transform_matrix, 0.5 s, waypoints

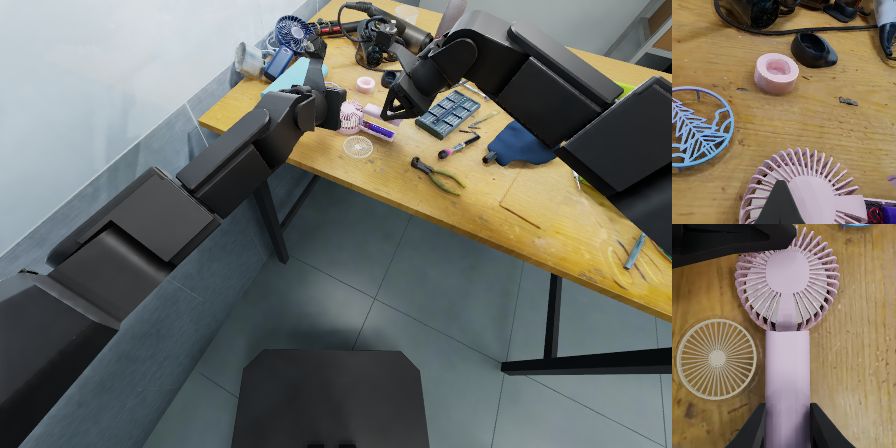R 663 -82 66, 25 44 -86, 88 -47 1, 22. L 706 14 49, 75 -50 -42, -46 -86 21, 0. Base. Camera 217 29 409, 49 -3 -87, 1 -100 4
right matrix: 0.406 0.880 0.247 0.663 0.760 -0.475 0.443 -0.082 0.508 0.008 -0.862 0.066; gripper: 0.022
left matrix: 0.472 -0.457 0.754 0.706 -0.034 -0.864 -0.503 0.014 0.881 0.211 -0.424 0.049; gripper: 0.000
base: 0.000 0.000 0.000

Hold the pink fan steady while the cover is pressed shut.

right matrix: 0.406 0.880 0.248 0.664 0.760 -0.475 0.444 -0.078 0.508 0.008 -0.861 0.063; gripper: 0.000
left matrix: 0.514 -0.448 0.732 0.697 -0.037 -0.864 -0.502 0.010 0.857 0.231 -0.461 0.025
